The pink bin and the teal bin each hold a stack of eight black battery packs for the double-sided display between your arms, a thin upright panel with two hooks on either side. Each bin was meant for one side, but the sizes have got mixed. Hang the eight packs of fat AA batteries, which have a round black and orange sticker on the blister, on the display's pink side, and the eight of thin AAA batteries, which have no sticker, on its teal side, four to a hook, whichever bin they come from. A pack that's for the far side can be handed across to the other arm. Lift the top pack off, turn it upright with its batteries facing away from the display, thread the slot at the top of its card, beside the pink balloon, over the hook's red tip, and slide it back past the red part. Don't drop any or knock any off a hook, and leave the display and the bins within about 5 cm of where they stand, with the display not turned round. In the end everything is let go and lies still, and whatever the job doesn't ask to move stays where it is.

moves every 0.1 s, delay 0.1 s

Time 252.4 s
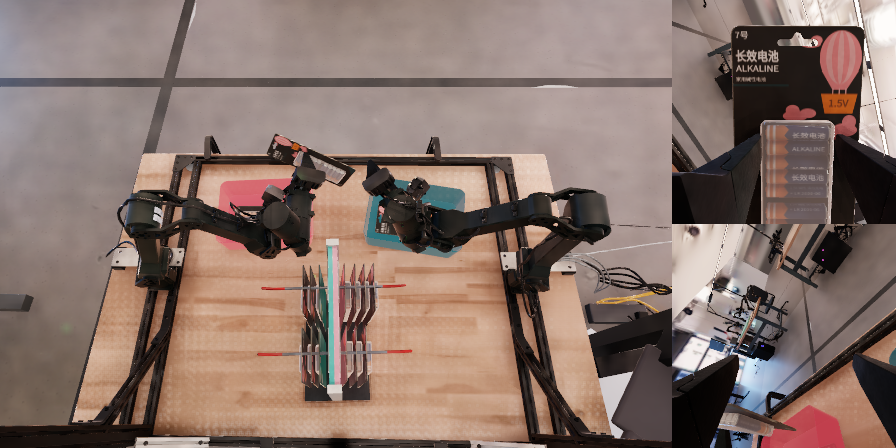C564 R518704383467516593551586504079 L476697387505497600540408496050

R504505499499493491500 L494499487502507506490
R504505499499493492500 L495499487502507506490
R504505498500494492500 L495500487502507505490
R504505498500494491500 L495500487503507506490
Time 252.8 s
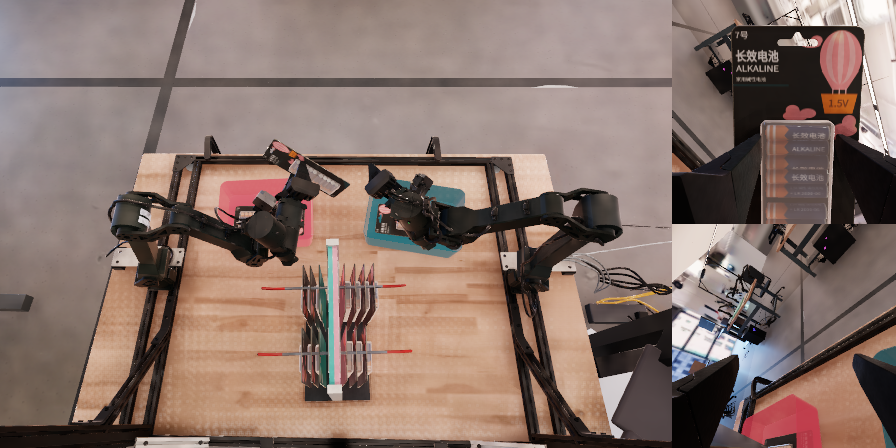C564 R519707382461522589560579507079 L474697381514495599547412489050

R504506499499494491500 L495500487503507505490
R504506499499493491500 L495500486502508505490
R504505498499493491500 L495500486502508505490
R505506498500494491500 L495500487502507505490
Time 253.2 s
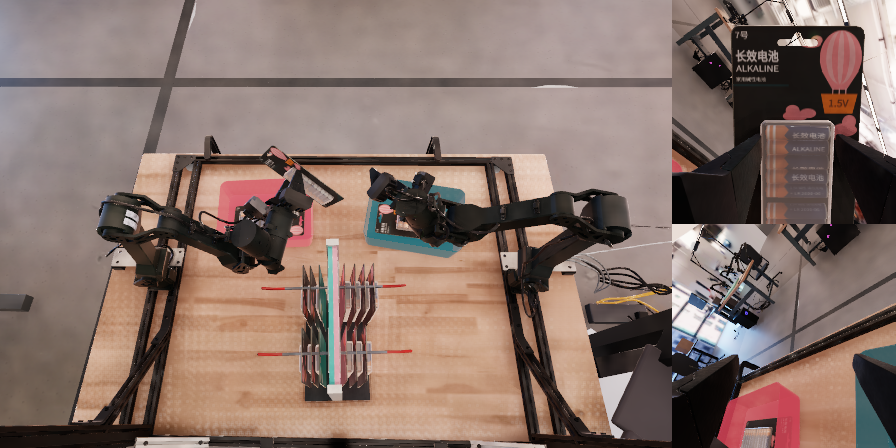C564 R521709382456528585569572512079 L472697376525494597552417481050

R504506499500494492500 L495500487503507505490
R505506499499493491500 L495500486503508505490
R505505499499493491500 L495500486503508505490
R505506498500493491500 L495500486502507505490
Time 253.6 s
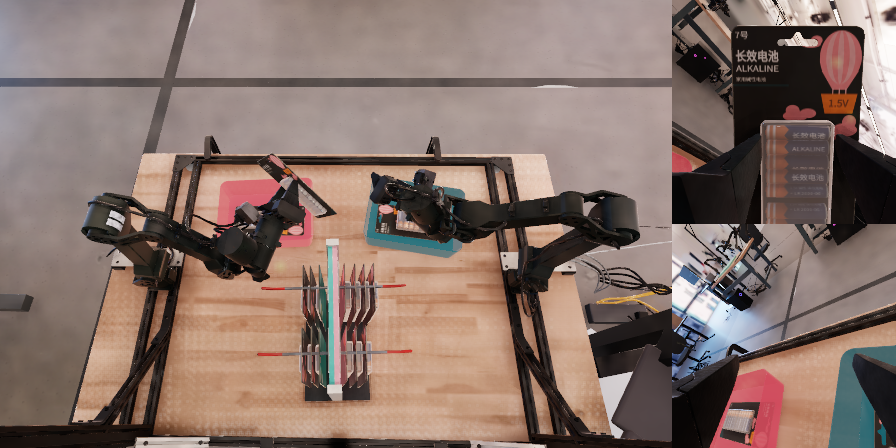C564 R523711381452535581576563518079 L470697370535492593555421472050

R504506498500493492500 L495500486502508505490
R504506499499493492500 L495501487502508505490
R504506499499493492500 L495501487503508505490
R505505499500493491500 L495500486503507505490
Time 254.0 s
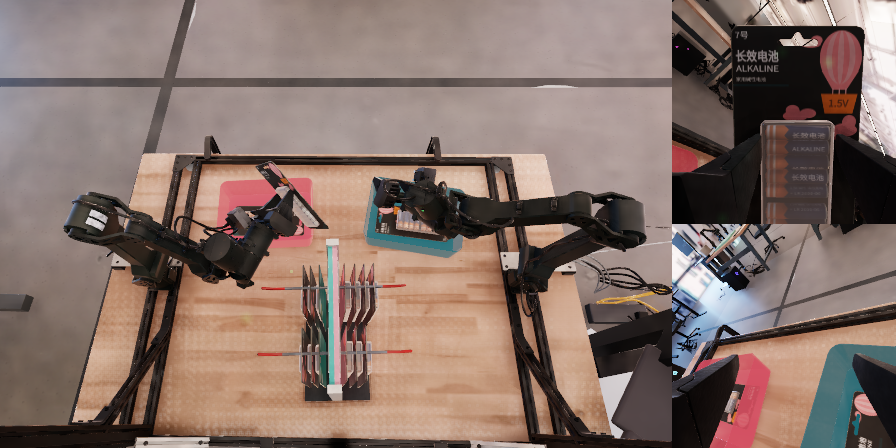C564 R524714380449541575580554525079 L467697365546492589557426464050

R505506498500493491500 L495501487503507505490
R505506498499493492500 L496501486503508504490
R505506498499493492500 L496500486503508504490
R505505499500493492500 L495500486502507504490
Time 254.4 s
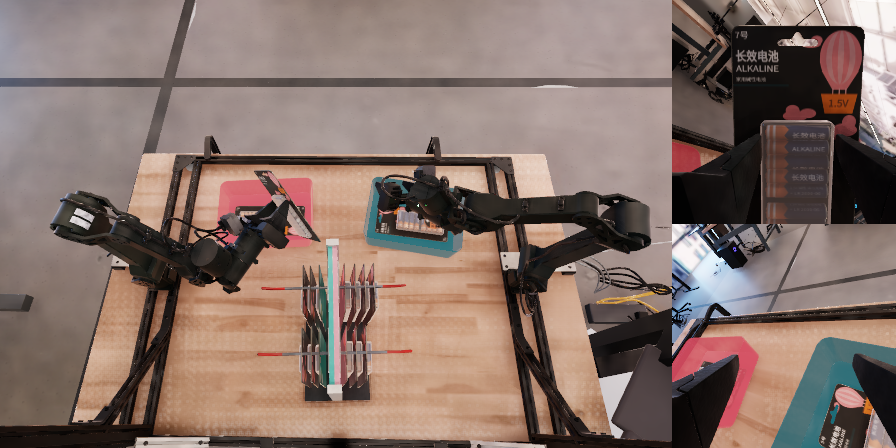C564 R527716379447549569583545532079 L466697359555491583557432455050

R505505499500493492500 L495501486502507505490
R505506499499493492500 L495501486503508504490
R505506499499493492500 L495501486503508504490
R504505499499493492500 L495500486503508504490
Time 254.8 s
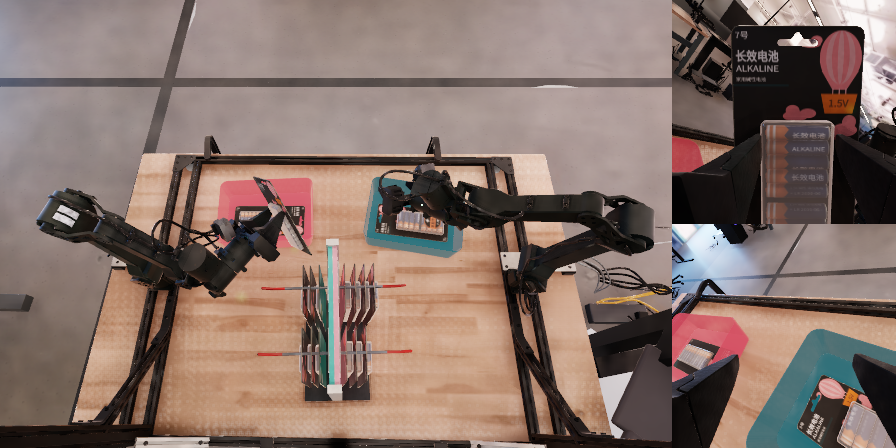C564 R528718379446555564584537539079 L464697354563492577556436447050

R504505498500493492500 L496501486503508504490
R505505499500493493500 L496501486504507504490
R505506499499492492500 L495501486504507504490
R505506499499492492500 L494501487503508503490
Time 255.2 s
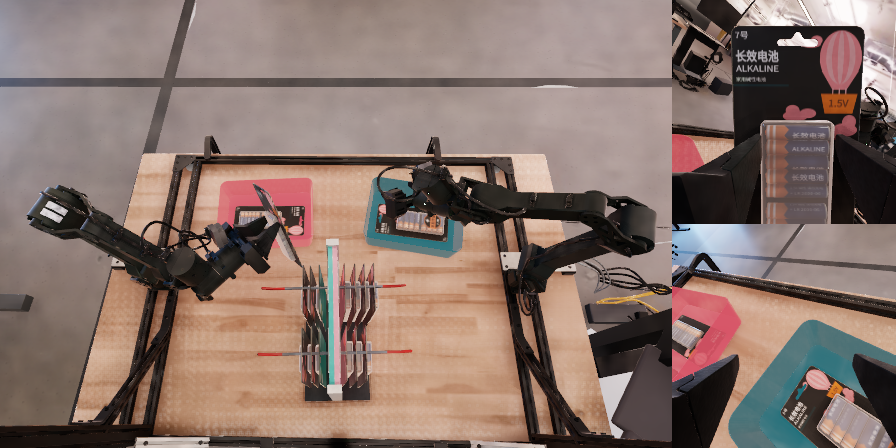C564 R531721378447562558583528548079 L462698348572492569553443438050

R505505498499492492500 L495501487503508503490
R506506499499493493500 L496501486504507503490
R505506498499492493500 L495501485504507503490
R505505498500492493500 L495501486504508503490
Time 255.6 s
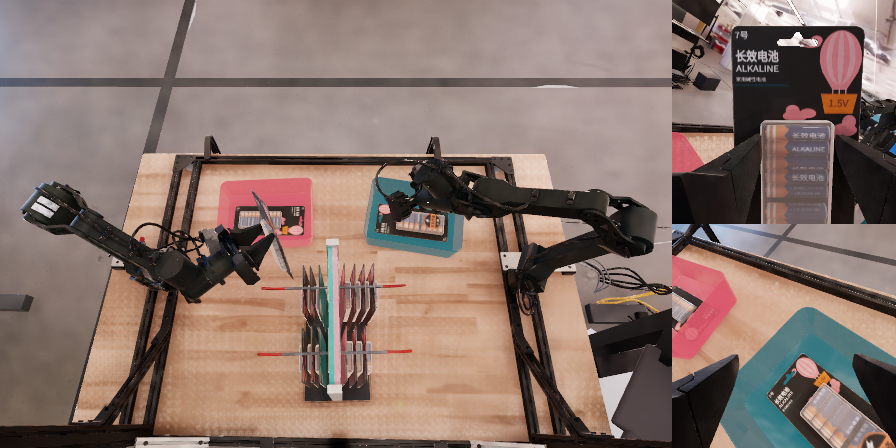C564 R533723378447568551581521555079 L460698343579492561549447431050

R505505499500492493500 L495501487504508503490
R505506499499492492500 L495501486504508503490
R504506499499493493500 L495501486504507503490
R505506498499492493500 L495501486504507503490
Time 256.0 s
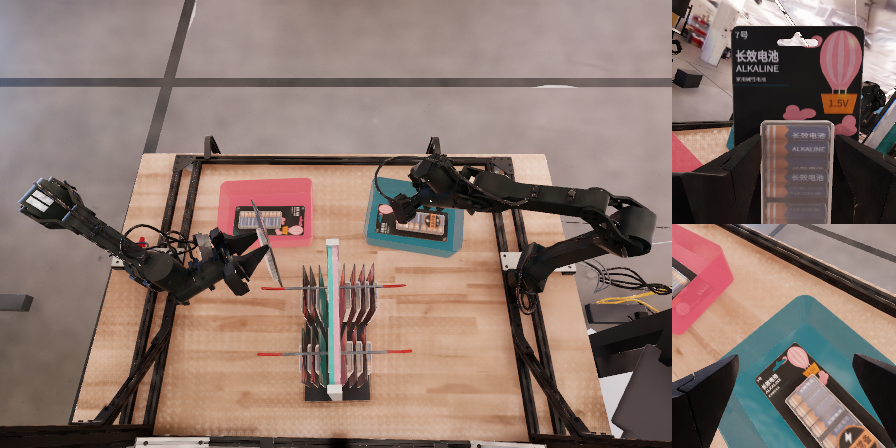C564 R535725377449574544575513565079 L457698337586492551542454422050

R505506499499492493500 L495500486505507503490
R505505499499492493500 L496500486505507502490
R505505499499492493500 L496501486505507502490
R505506499499492493500 L495501486505508502490
